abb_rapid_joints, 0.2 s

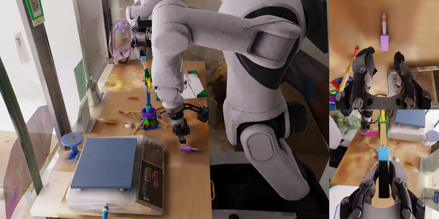R joints 39 -66 -82 -75 -45 -45 -71, 427 -154 288, -20 84 -50, 97 25 3, 20. L joints -22 -78 59 -108 96 -30 15, 231 140 67, -26 1 -97, 3 100 0, 37. Camera 245 1013 825, 6 -81 -58, -100 -7 0
T_ROB_R: MoveAbsJ [39.2,-65.9,-82.0,-75.4,-44.5,-44.6,-70.6], vmax, fine, tool0;
T_ROB_R: g_MoveTo 20.1;
T_ROB_L: MoveAbsJ [-22.3,-78.1,59.5,-108.3,95.8,-30.2,14.9], vmax, fine, tool0;
T_ROB_L: g_MoveTo 36.8;

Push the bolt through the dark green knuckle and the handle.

T_ROB_R: g_MoveTo 3.3;
T_ROB_L: MoveAbsJ [-22.1,-78.1,59.6,-108.2,95.9,-30.1,14.7], vmax, fine, tool0;
T_ROB_L: g_MoveTo 36.6;
